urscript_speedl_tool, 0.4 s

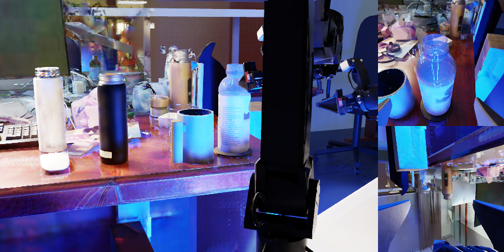R 355 197 1089, -70 24 67, -70 -3 -72, 88. L 149 121 920, -49 30 82, 85 -1 52, 87. Camera 296, 0 23 97, 100 0 0

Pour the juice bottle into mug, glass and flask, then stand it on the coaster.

halt
